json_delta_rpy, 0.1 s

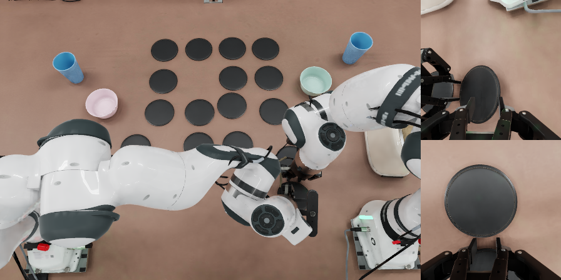R 155 -261 11, -5 1 -100, -12 -99 -1, 36. L 60 -231 54, 23 -39 -89, -96 6 -28, 42. Camera -90 17 1032, 36 1 -93, -1 -100 -2

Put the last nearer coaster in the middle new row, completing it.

{"left": {"position": {"x": 1.6, "y": -1.1, "z": 0.5}, "rotation": {"roll": -1.5, "pitch": -1.0, "yaw": -3.5}, "grip": 0.47}}
